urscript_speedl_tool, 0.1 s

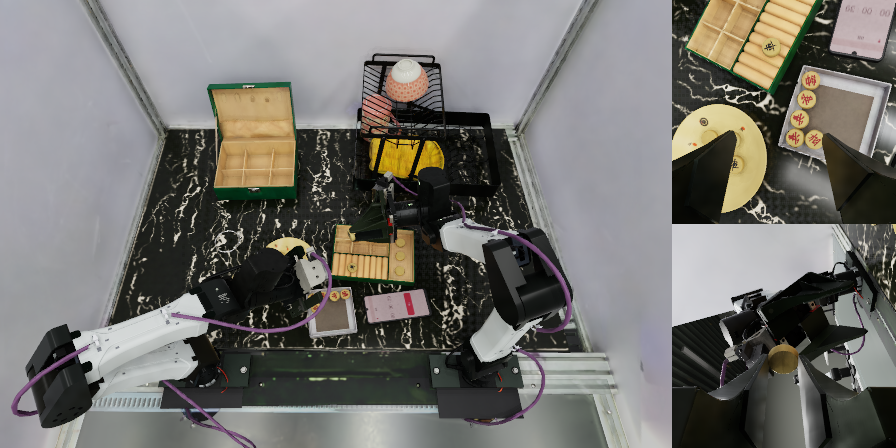R 32 745 416, -99 9 -9, 10 97 -23, 25. L -68 827 334, 70 56 44, 38 22 -90, 72. Camera 950, -1 86 51, 100 1 0

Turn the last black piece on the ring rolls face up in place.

speedl(in_tool([-0.009, 0.000, 0.004, 0.00, 0.00, 0.00]), a=5) # right
rq_move(211) # right
speedl(in_tool([0.186, -0.058, 0.008, 0.10, 1.28, -0.67]), a=5) # left
rq_move(35) # left
